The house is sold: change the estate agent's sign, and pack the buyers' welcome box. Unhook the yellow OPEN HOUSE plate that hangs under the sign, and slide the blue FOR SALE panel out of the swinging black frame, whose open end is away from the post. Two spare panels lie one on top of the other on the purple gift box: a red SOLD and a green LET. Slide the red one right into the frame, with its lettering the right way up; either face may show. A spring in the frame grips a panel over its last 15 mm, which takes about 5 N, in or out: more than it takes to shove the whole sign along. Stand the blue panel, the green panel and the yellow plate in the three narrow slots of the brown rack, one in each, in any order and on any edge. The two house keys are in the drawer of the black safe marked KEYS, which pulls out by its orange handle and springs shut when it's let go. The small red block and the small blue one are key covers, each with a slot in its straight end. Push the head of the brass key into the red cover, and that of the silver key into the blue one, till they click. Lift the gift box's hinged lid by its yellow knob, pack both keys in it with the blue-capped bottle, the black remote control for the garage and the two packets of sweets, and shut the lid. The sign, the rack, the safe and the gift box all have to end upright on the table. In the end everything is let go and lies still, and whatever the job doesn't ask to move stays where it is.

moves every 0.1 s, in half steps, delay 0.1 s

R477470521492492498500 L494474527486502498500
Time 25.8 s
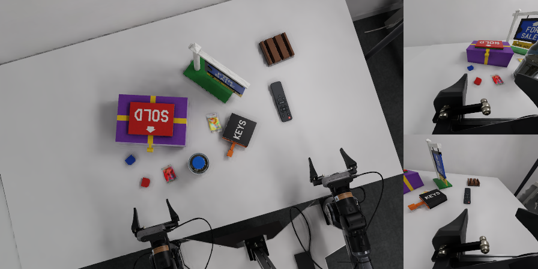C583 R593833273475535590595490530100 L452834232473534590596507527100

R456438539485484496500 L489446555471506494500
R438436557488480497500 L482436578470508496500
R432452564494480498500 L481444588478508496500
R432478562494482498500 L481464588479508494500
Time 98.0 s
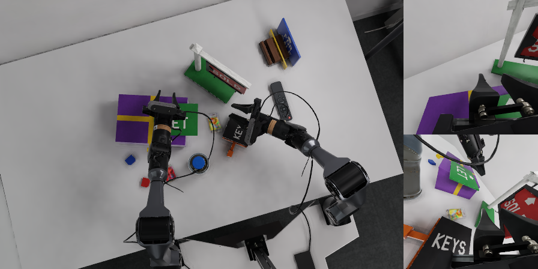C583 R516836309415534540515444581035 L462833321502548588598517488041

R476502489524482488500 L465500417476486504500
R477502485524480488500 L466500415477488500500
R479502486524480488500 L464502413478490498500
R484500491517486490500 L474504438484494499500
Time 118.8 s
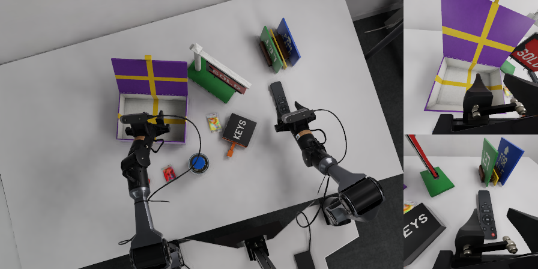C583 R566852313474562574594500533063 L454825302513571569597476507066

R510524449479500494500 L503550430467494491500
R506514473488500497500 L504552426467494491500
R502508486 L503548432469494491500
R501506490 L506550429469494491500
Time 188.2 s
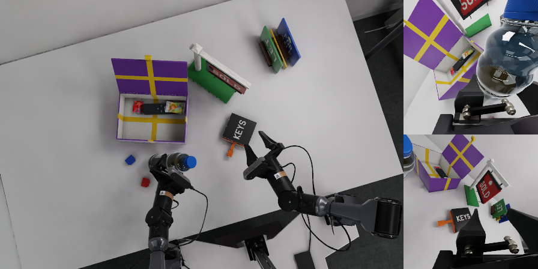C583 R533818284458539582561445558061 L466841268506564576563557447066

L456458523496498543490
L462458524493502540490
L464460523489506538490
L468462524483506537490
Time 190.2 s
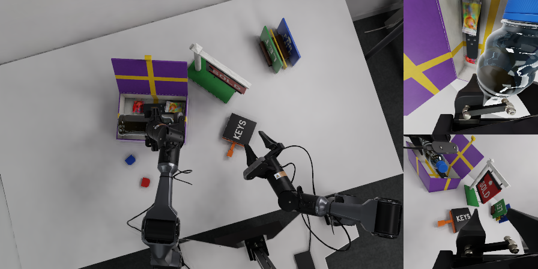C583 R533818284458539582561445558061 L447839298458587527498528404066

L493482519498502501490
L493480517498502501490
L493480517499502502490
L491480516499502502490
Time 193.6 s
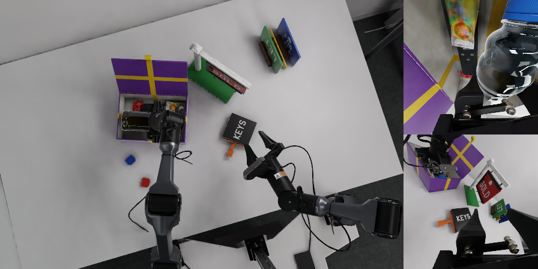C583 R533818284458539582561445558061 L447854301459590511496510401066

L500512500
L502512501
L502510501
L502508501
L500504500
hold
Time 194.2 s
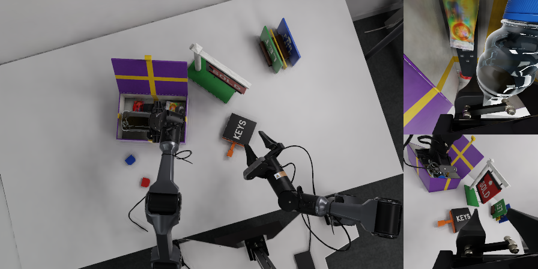C583 R533818284458539582561445558061 L447856302459591511496510401066

hold
hold
hold
L501502498498500499514
L500500500498500499507
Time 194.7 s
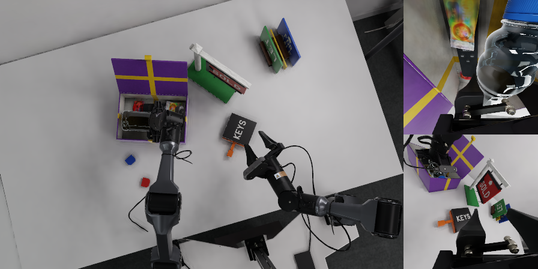C583 R533818284458539582561445558061 L447856302459591511496510401066

L500500500498500499505
hold
L501504498
L501506496
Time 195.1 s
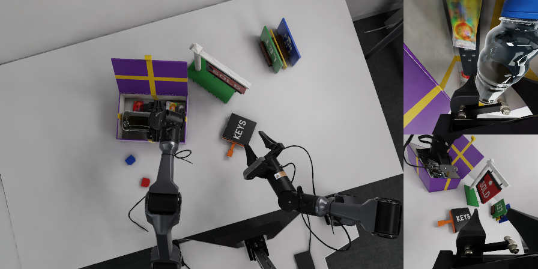C583 R533818284458539582561445558061 L447855302459591512495511401073

L501506496
L508476494504500501500
L513446491510500501500
L511448491510500501500
L520444489516496494500
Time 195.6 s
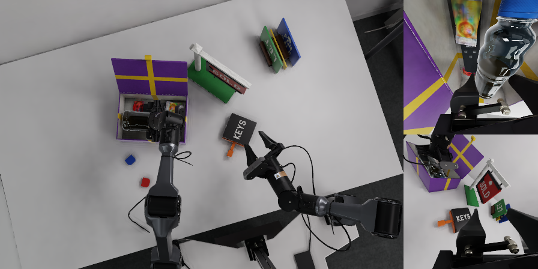C583 R533818284458539582561445558061 L447848303459590516495516401073

L529442487522494488500
L537452488527492477500
L542464491532490469500
L546480492531488465500
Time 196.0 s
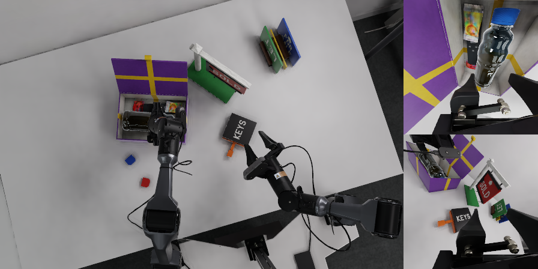C583 R533818284458539582561445558061 L451839300467590526500528404073

L544486490529488463500
R497530510491492502500 L541488487527486464500
R495558519481486501500 L541488487526486466500
R493566519477482502500 L534490489522488473500
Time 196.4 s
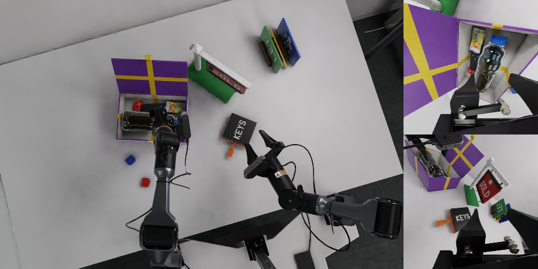C583 R533821287457541580560447560061 L458837298482591538513541410073

R486572521471478500500 L537492486523486471500
R485578529465476498500 L543492481524484467500
R489578532460476493500 L551492475527480464469
R490574528457478490500 L555490474527480462469
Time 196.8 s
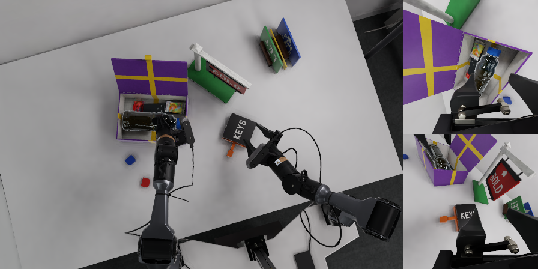C583 R533832292448555566552459575061 L464835294492588548527548416059

R490558526458480488460 L558492471526478460483
R493548523458482486460 L565494469526480460500
R497538518458486480472 L568498465525480457500
R500532515457490475491 L571502464525480457500
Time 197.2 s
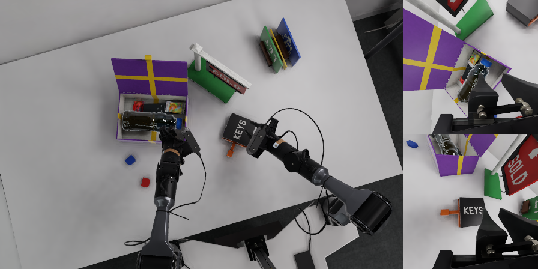C583 R531840296446571546542474587021 L473834288504581559546551427042

R505526512459496468500 L571504464521480456500
R511524512460500464500 L571506462519480455500
R509516505465502463500 L571510462518480453500
R506510502465504463500 L572514460516482452500
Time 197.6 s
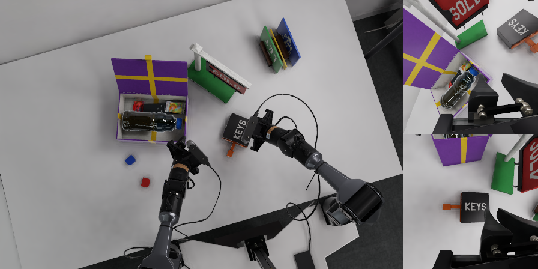C583 R531842298459587528536486592019 L484836281515573567564545438042

R502506494467506462500 L571520462512484451500
R497506489470506460500 L571522464508484450500
R499508483470506458500 L570526466502484449500
R499512481470504458500 L571530468500486448500
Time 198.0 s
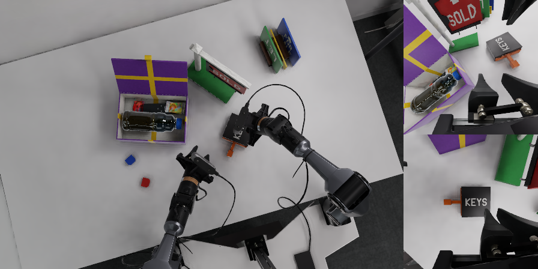C583 R531842298479597514536494593019 L495840274525565572580528447042

R502512484479504471500 L573540471497488453500
R505510489488502484500 L570550474495488459500
R504506495496502493500 L555544482495488467500
R499504498 L542540491496484476500
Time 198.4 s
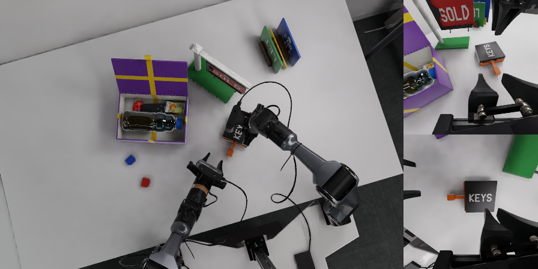C583 R531843297491599507537497593019 L505846270534560572586511450042

R499504498 L533536495498486485500
R497504497 L526536497500486492500
R497504497 L520532497501490496500
L515526498501492496500
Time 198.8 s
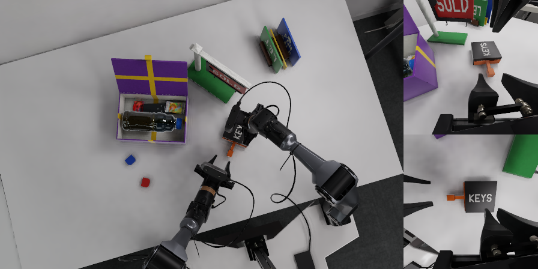C583 R531843297491599507537497593019 L511852269534558574590502457042

L513522498501494496500
L511520497501494498500
L511518499501494498500
L511516499501494498500
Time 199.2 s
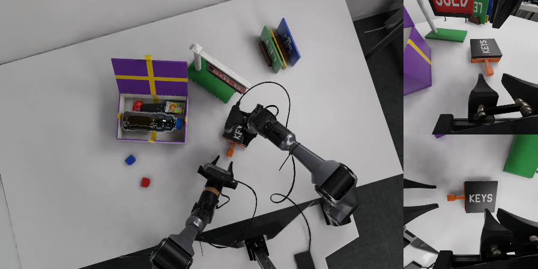C583 R531844297492599507537497593019 L513855269532559574592501460042

L512514501501494496500
L510508503
L507502504
L505500504
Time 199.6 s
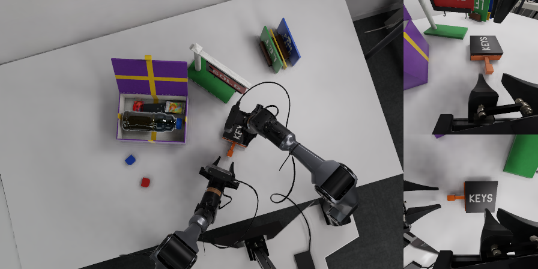C583 R531844297492599507537497593019 L514857268531559575592500461042

L505498504
L504498501
L504500501
hold
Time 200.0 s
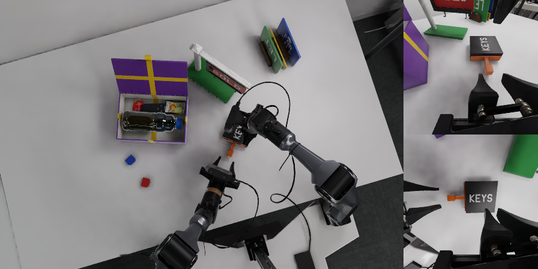C583 R531844297492599507537497593019 L515857269531558575592500462042

hold
hold
hold
hold
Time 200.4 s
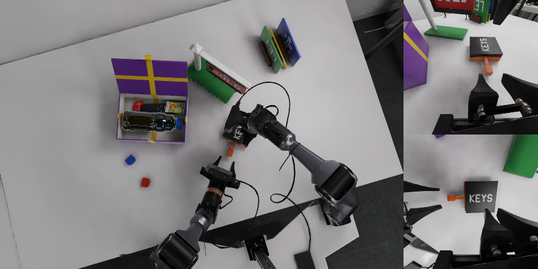C583 R531844297492599507537497593019 L515857269531558576593500462042

L508514517
L517526534501498502500
L520532545
L520530547
L512518532502500501490
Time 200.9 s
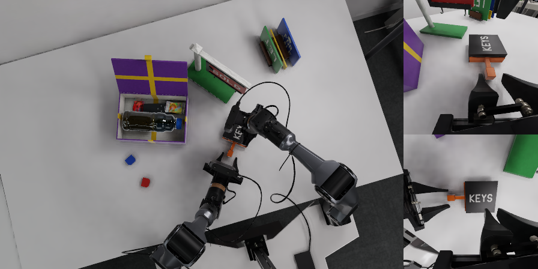C583 R531844297492599507537497593019 L518863274529558576593500464042

L505506518500502500490
L502498507500502500495
hold
hold
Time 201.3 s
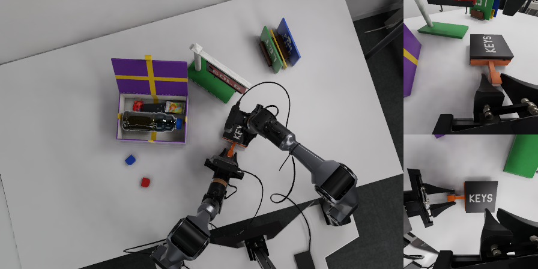C583 R531844297492599507537497593019 L518863277529558576593500464033

hold
L500500500500502500475
L500500500500502500475
L498500499500502500489
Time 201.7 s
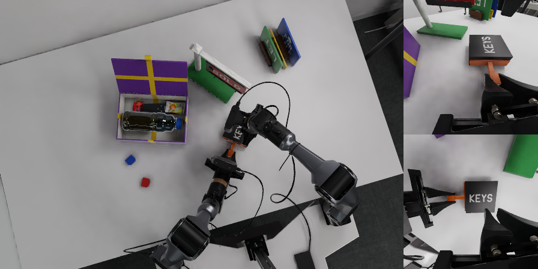C583 R531844297492599507537497593019 L519863277530557576593500463018

L499500498500500500491
L501500498499500502491
L501500498499500502491
R491508474498500499500 L487502473
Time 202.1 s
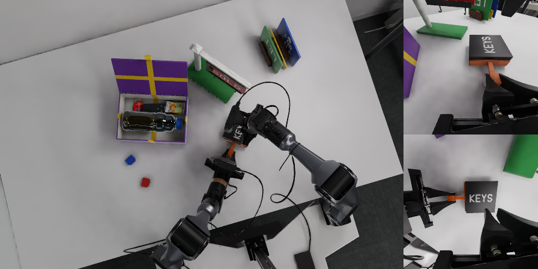C583 R531844297492599507537497593019 L519863277530557576593500463018

R481516449495500496500 L478502446
R486514454 L479504450
R485514450495500495500 L477504448
R488514453 L477504448
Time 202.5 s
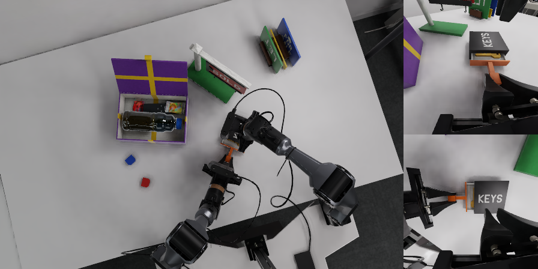C583 R528846290494600504536498593019 L516863270530557576593500463018

R491514452497500495500 L477504443
R495510467 L482502460
R493506473 L487502471
R494504477498502499500 L488502476
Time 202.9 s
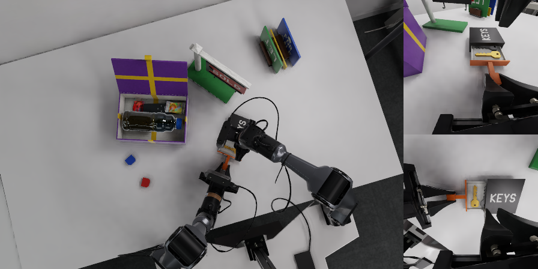C583 R526848283496600503536499593019 L514863264530557576593500463018

R494504476 L490502476
R493504479 L490502478
R495504480 L491502481
R495504482500500500500 L491502481
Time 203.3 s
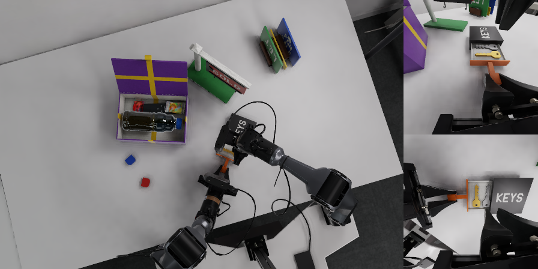C583 R525849279497600501536500593019 L513863262530557576593500463018

R494504484 L491502481
R496504484 L491502481
R499502489 L492502485
R499500496 L493502488
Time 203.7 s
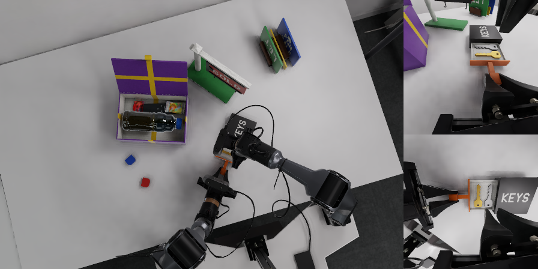C583 R524850277498600501536500593019 L512863260530557576593500463018

L494502492
L494502492
L494502492
L494502492
L496502493
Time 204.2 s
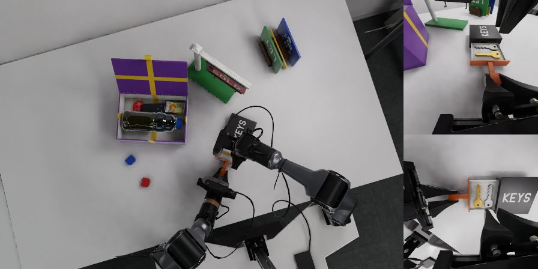C583 R524850277498600501536500593019 L512863259530557576593500463018

L497502497
hold
hold
hold
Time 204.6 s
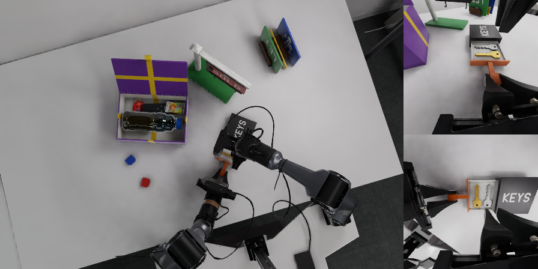C583 R524849277497600502536499593019 L512863259530557576593500463018

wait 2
R493510504500500506500
R486518506502500513500
R483518508504502516500
R488518507502502513500
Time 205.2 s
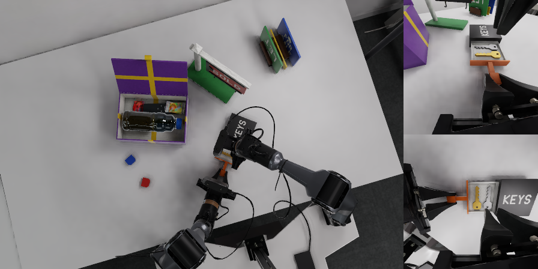C583 R523852277493600504536499593019 L512863259530557576593500463018

R490516506500502508500
R494516507
R495516505499500504500
R496522505
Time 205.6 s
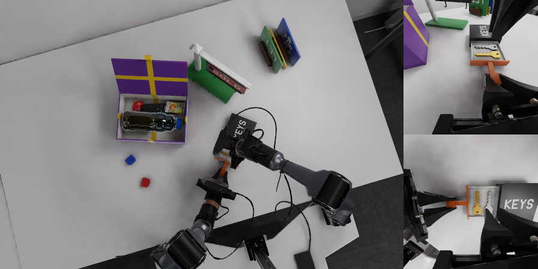C583 R521853278489599505537499593019 L512863259530557576593500463018

R497524503499502502500
R499520502
R499516502
R502512501
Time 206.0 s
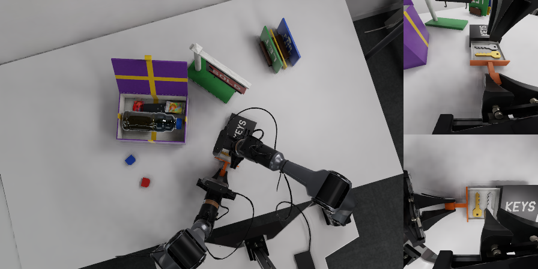C583 R521854278487599506537499593019 L512863259530557576593500463018

R502512501
R502512501
R502512501
R502510501
R502506501
